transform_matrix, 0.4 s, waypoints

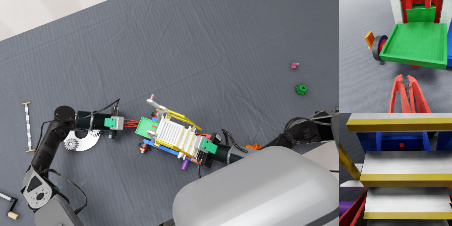R 266 -45 48, 61 56 -55, 67 -74 0, 72. L 428 104 36, -40 -82 -41, -84 51 -19, 0. Camera 217 68 923, 21 -10 -97, -44 -90 0
right matrix: 0.413 0.673 0.614 0.266 0.371 -0.740 0.562 -0.045 0.832 -0.005 -0.555 0.048; gripper: 0.072
left matrix: -0.364 -0.842 -0.399 0.428 -0.271 0.506 -0.819 0.104 0.891 -0.190 -0.413 0.036; gripper: 0.000

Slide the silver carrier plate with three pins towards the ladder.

right matrix: 0.414 0.673 0.613 0.266 0.366 -0.740 0.564 -0.045 0.833 -0.009 -0.553 0.048; gripper: 0.090
left matrix: -0.350 -0.848 -0.398 0.430 -0.289 0.502 -0.815 0.109 0.891 -0.170 -0.421 0.037
